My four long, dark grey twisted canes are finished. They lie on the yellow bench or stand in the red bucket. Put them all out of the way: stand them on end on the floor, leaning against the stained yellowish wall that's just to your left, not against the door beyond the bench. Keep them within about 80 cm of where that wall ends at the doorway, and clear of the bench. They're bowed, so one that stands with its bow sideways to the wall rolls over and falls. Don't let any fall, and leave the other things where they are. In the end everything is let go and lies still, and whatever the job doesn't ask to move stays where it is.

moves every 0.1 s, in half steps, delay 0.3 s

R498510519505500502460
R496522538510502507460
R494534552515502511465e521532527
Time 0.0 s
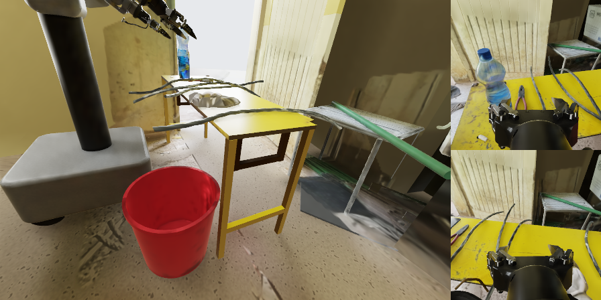C529 R468494466567558547557500418088e387453346 L424494555579556524529500404088e279458561

R495538559518502513484e524530529
R497538556517502512494
R493538558518502513500
R493538560518502513500
R494538557518502515500e508534536
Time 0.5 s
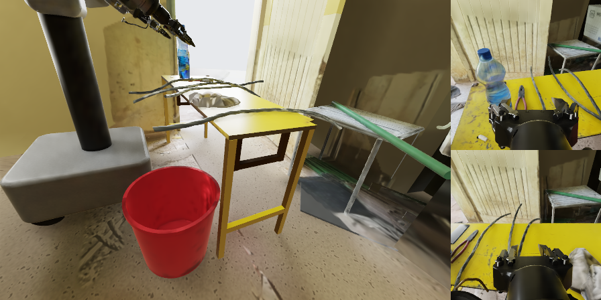C529 R466501479563556554556516418043e389461353 L424494555579556524529500404088e279458561

R493538558517500516500e510532537
R494538561515500516500
R491536559515502516500
R491536559513500515500
R490536561511500514500
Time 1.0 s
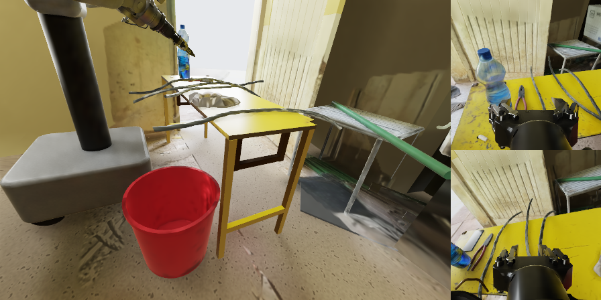C529 R464510496555554563551538423043e389472365 L424494555579556524529500404088e279458561

R491536559510500516500
R488536560509498515500
R491536559505498513500
R488534560504498515500
R490534561502498514500
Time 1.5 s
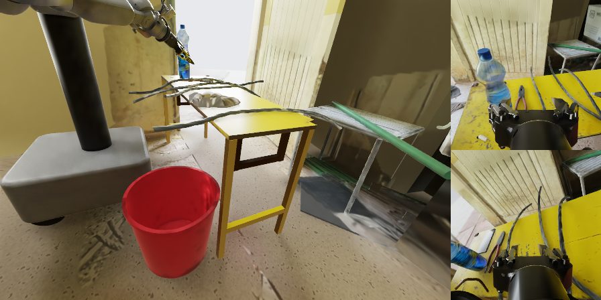C529 R461518512548554569545552428043e389481378 L424494555579556524529500404088e279458561

R490536561501496512500
R489536559501496512500e526512549
R491536559500496511500e530510551
R496534557499498508500
R495532550497498507500
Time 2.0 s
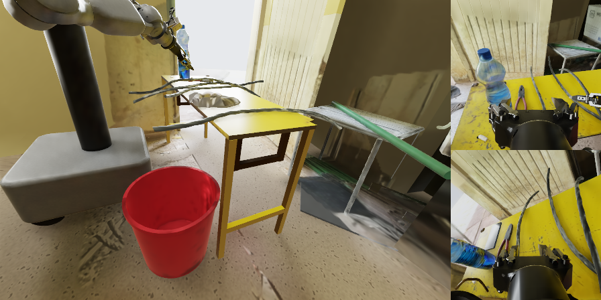C529 R458526526540557572541559430043e391486390 L424494555579556524529500404088e279458561

R495526535498498505500
R500520529e529496519
R500520524e531494514
R503518519499498502500
R502516516
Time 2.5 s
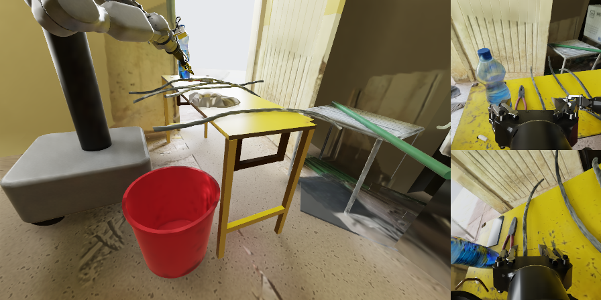C529 R457532539536559572539560431043e396488400 L424494555579556524529500404088e279458561

R502512514
R499510513
R501510513e518494508
R501510513e523494508
R502510510
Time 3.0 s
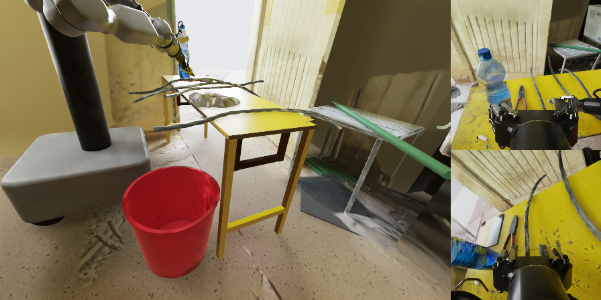C529 R458535542535560572539561431043e400487403 L424494555579556524529500404088e279458561

R500508504
hold
hold
hold
R502504505
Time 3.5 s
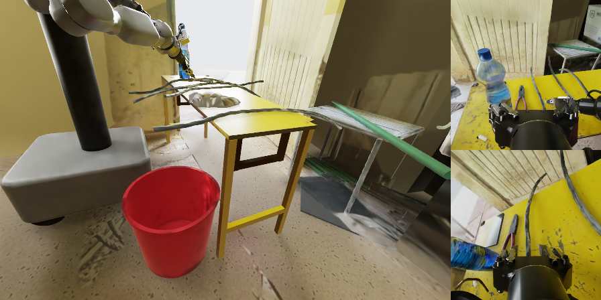C529 R458536544535560572539561431043e402487405 L424494555579556524529500404088e279458561

R505508509
R505508509
R506508507499498502500
R505508509e522492505
R506508507e523492504
R504510506
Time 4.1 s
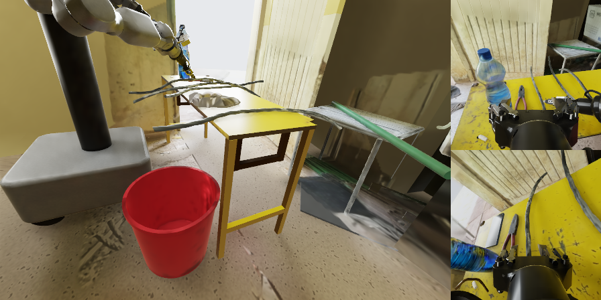C529 R459538546534560572539561431043e403487406 L424494555579556524529500404088e279458561

R506512507
R506510507
R506508507
R505510509e516494507
R505508509e519492506
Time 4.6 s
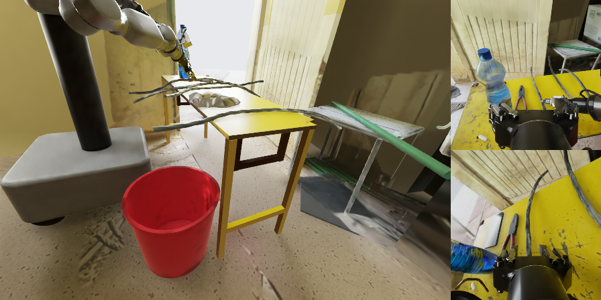C529 R460540548533560573539561431043e406486408 L424494555579556524529500404088e279458561

R506510507
R506512505
R504510506
R505508509
R507508510e518492508
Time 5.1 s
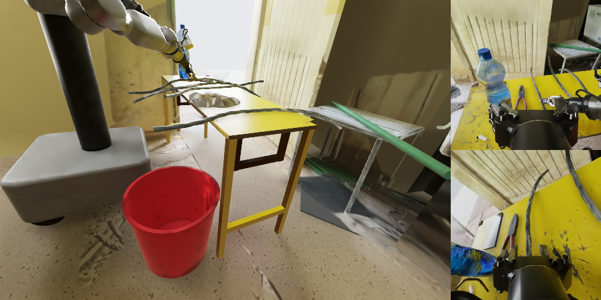C529 R461542550533560572539561431043e409485410 L424494555579556524529500404088e279458561

R505508509e521490507
R506508505
R505510502
R502508505
R501506507
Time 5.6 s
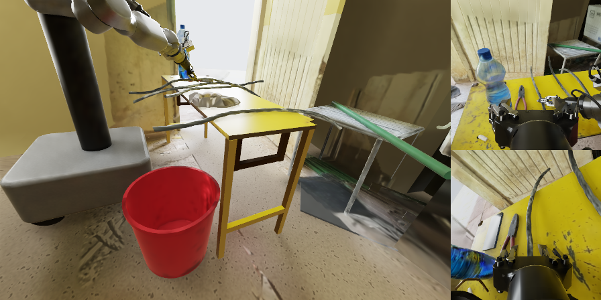C529 R462543553533560572539561431043e411484413 L424494555579556524529500404088e279458561

R504506506e515492507
R506506507e519490506
R506508505
R505510502
R502508505
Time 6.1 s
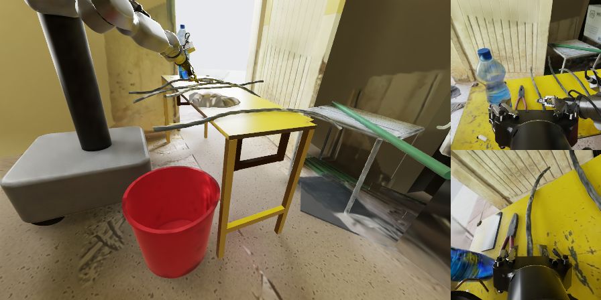C529 R463545555533560573539561431043e413483415 L424494555579556524529500404088e279458561

R504506506
R503502503
R500500500e516490498
Re516490498
hold
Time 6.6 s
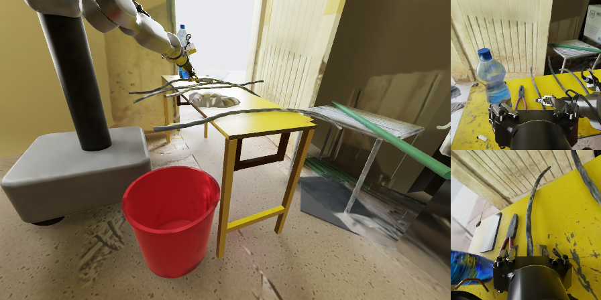C529 R464546556533560573539561431043e414482416 L424494555579556524529500404088e279458561

hold
hold
R501500498498500499480 L497498507505502494460
R501500498500500500480 L494496517508504486460
R500500500500500500464 L486502522515506482465e466432526
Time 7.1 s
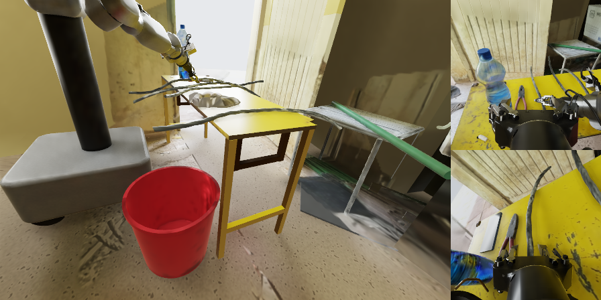C529 R464546556533560572539561431043e416481416 L424494555579556524529500404088e277456562

R500500500500500500473 L483502523521506479484e466432522
R500500500500500500486 L479506512523506478494
R500500500500500500489e514492498 L478506510523506478500
R497476501501500498488e519488491 L480506506522504479500
R497452503501498498488 L481502507523502478500
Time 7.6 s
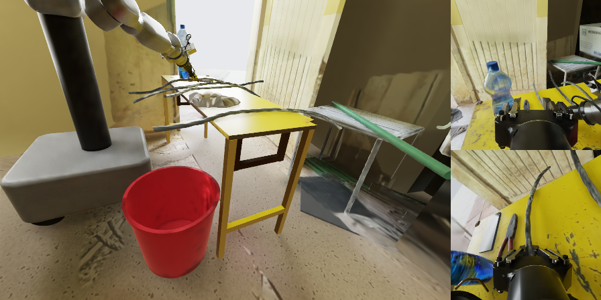C529 R464546556533561572539561431013e417481415 L423490560591531528525511404043e271446564

R488430512507494499490 L483502503520502480500
R484420515512494499490 L485506504517500488500
R484422510511494500490 L488500503517500488500
R488446508508496501490 L493502501510500492500
R490446508509494500490 L490504502510498493500
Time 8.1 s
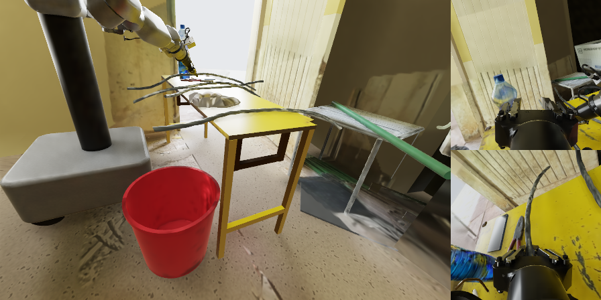C529 R462535556532558575542562434013e419479413 L420488561595509529526524406043e268445561

R485436509512492499490 L491492500515498487500
R483422512513490499490 L491492500517498486500
R487444509509492500490 L495500502510498492500
R489444510509492500490 L495496502512498492500
R482436511511490500490 L492488499518498489500
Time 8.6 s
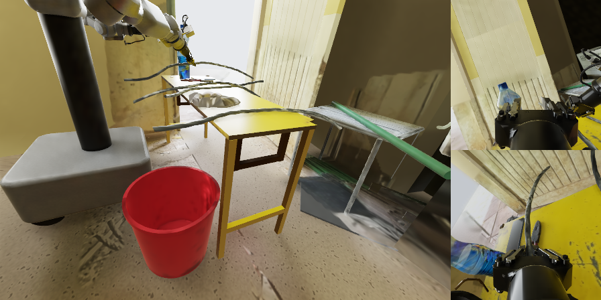C529 R457519558526552582546568443013e421477408 L418486561595494530530533411043e267449556

R483420514513488499490 L492490499518496489500
R487444509511492500490 L496496500510496493500
R489446510509490500490 L496492500510496492500
R481438513508486501490 L493484497518496489500
R482422516511486500490 L490488498518494489500
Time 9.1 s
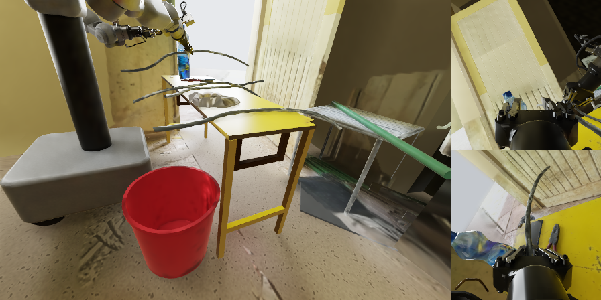C529 R453506560519545587551571452013e424475406 L416484561594483531535541416043e267453552

R488444512508492501490 L494494499510496493500
R484450510505490502490 L496492498511496494500
R478438514505486502490 L495482496518494490500
R478422519506484501490 L493484497520492489500
R485446513504490500490 L495492498511494494500
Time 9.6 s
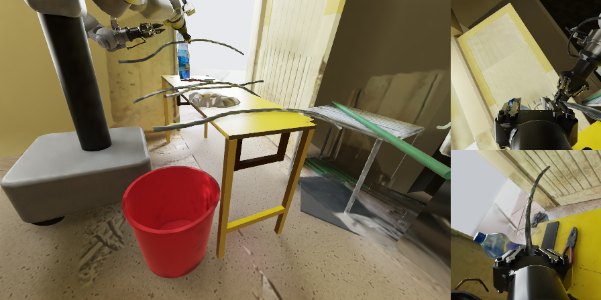C529 R448494563508541591554575461013e427472406 L414479560591470531542549424043e267458547

R484448517503490503490 L496492498511494494500
R471444520499484506490 L496480494517494492500
R475426526501484503490e551452527 L496482494519492491500
R487452518500492500490e548450515 L497488497513494495500
R485462519497492501490 L497488497511494494500
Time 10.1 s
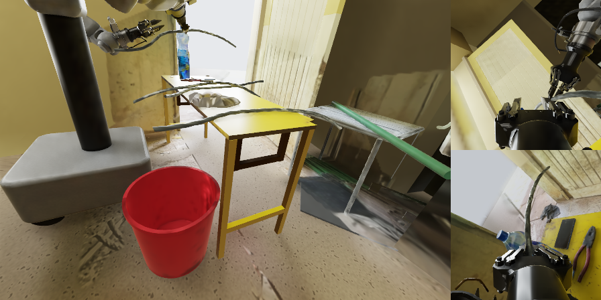C529 R441478568494539592557577471013e434467410 L413474559585458530551557436043e269462543

R470460524493486506490 L496478494517492492500
R469448530495486506490e542446539 L498480495516492494500
R483456523497492503490e543442526 L499484497513494495500
R488474517497494501490 L501486498511494494500
R485482518498496504490 L504488502509494495500
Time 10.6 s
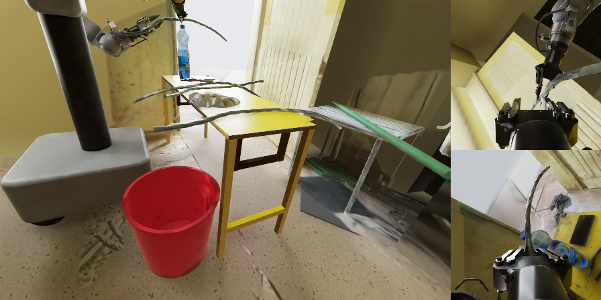C529 R434466573483542589557578475013e442457417 L412470557581449529558562447043e271466540

R484484517498498504490e522464514 L504490502508496497500
R488486512500498504490e525456507 L503490499507498499500
R494490508 L502492501505498498500
R497494507499498502490 L502492501505498498500
R493492510e516470509 L504494502
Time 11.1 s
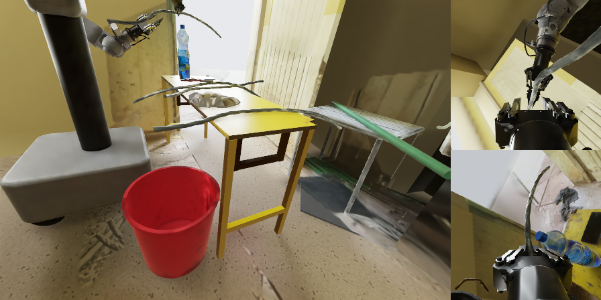C529 R430461577478542588556579476013e448448422 L412467557579445528561564454043e272468539

R493490510e518462508 L502494501503498497500
R497492507499500502490 L503492499506498496500
R498494504 L502496501
R501498503
Re506484501
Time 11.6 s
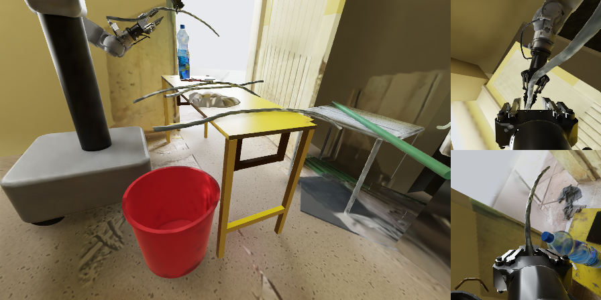C529 R428459579477542588555580476013e451443423 L413466557577442527563564457043e273468539

Re506484501
R504498500
hold
hold
hold
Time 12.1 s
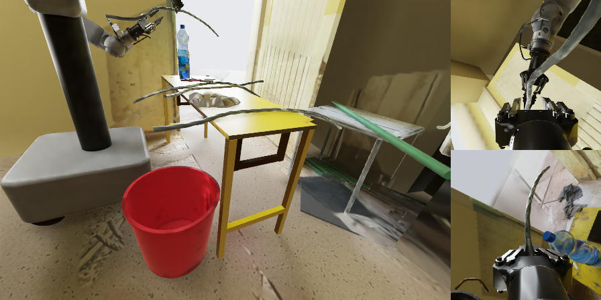C529 R428459579476542588555580477013e452441424 L413466557577442527563564457043e274469539

hold
hold
hold
hold
hold
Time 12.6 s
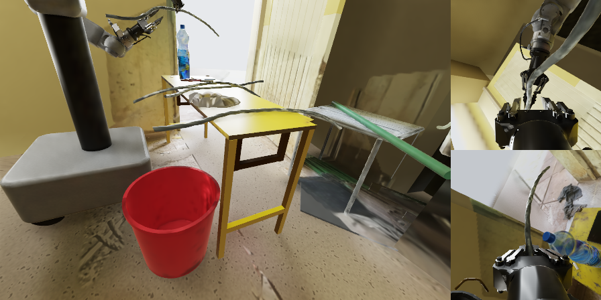C529 R428459579477542588555580476013e452440423 L413466557577442526563564457043e275469540

L524482511
L545466522498500499500
L546454525
Re509476500 L541460521498500495500
Re512472499 L529474513
L518484508
L507494503500500500480
L502496501500500500480
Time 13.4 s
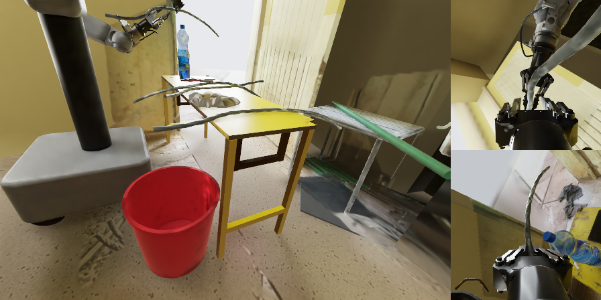C529 R429459579477542588555580476013e453439423 L423458562576441527565563457043e279472542

L501498498499500502487
hold
hold
hold
hold
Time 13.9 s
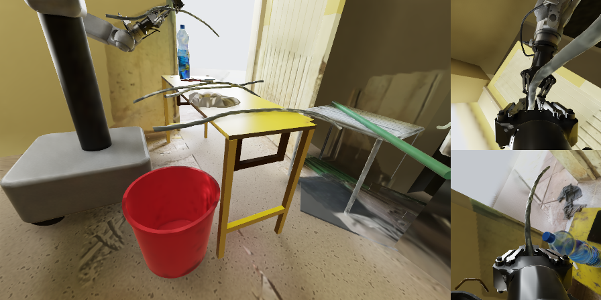C529 R428459579477542588555580476013e453437423 L424457562576441528564563457024e280473542

L500500500500500500476
L500500500500500500476
L500500500500500500487
L500500500500500500488
L500500500500500500488
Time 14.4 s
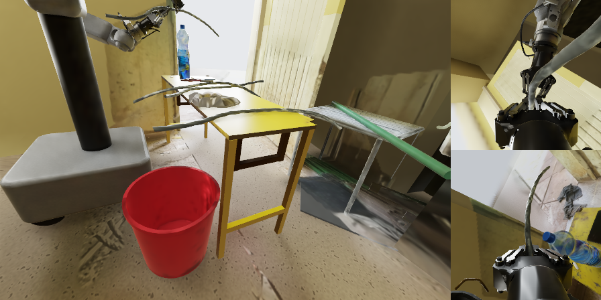C529 R428459579476542588555580476013e453437423 L424457562576441528564563457013e280473542

L500500500500500500488
hold
hold
R500500500500500500530
R500500500500500500530
R500502500500500500524
R500502500500500500508
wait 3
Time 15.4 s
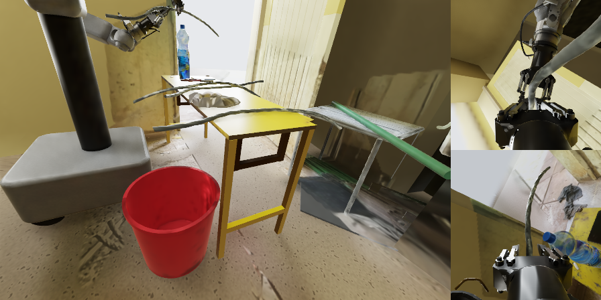C529 R428459579477542588555580476041e453437423 L424457562576442528564563457013e280473542

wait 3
R503494488500500500489 L483510514495498498490
R507488475500498500489 L466518526487496494490
R511488457503504499492 L457532538478492495490
R512490448505510498500e500496436 L452536542473490492490
R504498458503508497500e500496452 L465528530478492495490
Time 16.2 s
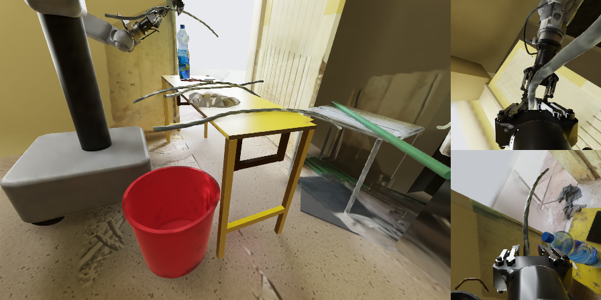C529 R431458575477542588555580476032e453437419 L419460566574441533567558454013e279472540

R502512457503508497500 L466530531478492495490
R509524447505512498500 L459534538471488491490
R504524462503508499500 L474526523480492495490
R500524465501506498500 L473528521479492497490
R509528456503510497500 L463536534470490493490
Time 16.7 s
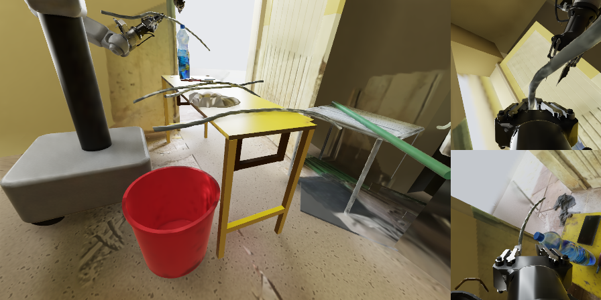C529 R436460564488539591554580473031e452437407 L410467575567446551574544449013e276472536

R505526465501508498500 L473524521480494495490
R500526467501506498500 L475524522482492496490
R510528458502510496500 L465536535471488496490
R507530466498506499500e481518465 L474528523479492497490
R501524470500504500500e481518469 L476524520481494498490
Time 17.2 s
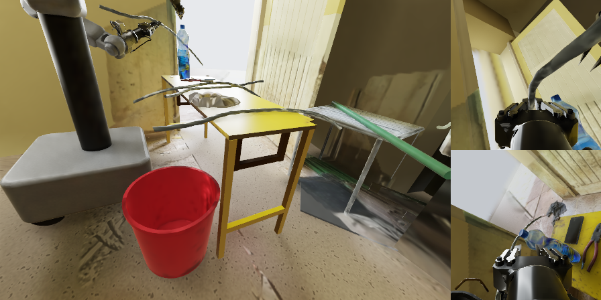C529 R439467554497537593554579470031e448441394 L402476582560457567580529447013e273472530

R511526461502510496500 L467538534475490497490
R508528467499508497500 L474530523481492498490
R501526470500504500500 L474530523480492500490
R509528465501508498500 L468542532474490499490
R508532467499508497500 L471536526480490500490
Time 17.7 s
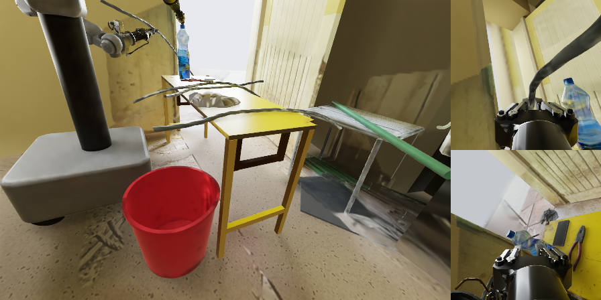C529 R442474546504538592553577466031e444443386 L396484588555469578584519448013e271471527

R502528470499506497500 L472534527482492501490
R507530466499506497500 L468544532477490503490
R507532466498506499500 L469542530479492504490
R506530468498506499500 L470542528479492502490
R506530468499506497500 L467546534479490504490
